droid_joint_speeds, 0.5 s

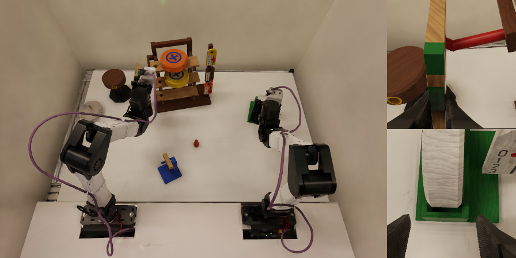R joints 3 88 39 21 13 8, 416 -319 110, 87 -19 -46, -22 -98 -2, 52. L joints -22 104 55 50 -36 20, 500 219 220, 97 23 2, 23 -91 -34, 10. Camera -166 -8 964, 50 -1 -86, 0 -100 1

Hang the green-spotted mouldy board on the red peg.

[0.00, 0.00, 0.00, 0.00, 0.00, 0.00, 0.37, -0.02, 0.03, 0.01, 0.00, 0.02, -0.20, 1.00]
